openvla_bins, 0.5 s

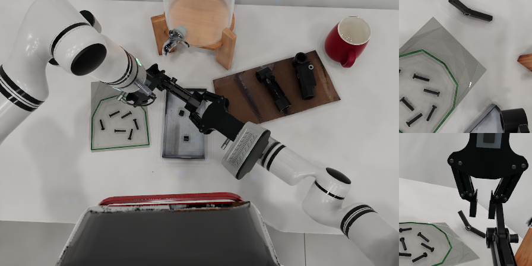R -9 -67 773, -70 -52 49, 54 -83 -10, 30. L -92 -86 722, 18 6 98, 65 -76 -7, 16. Camera 796, 0 -29 -96

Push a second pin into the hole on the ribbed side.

125 132 122 100 121 128 0 89 154 141 117 120 171 55
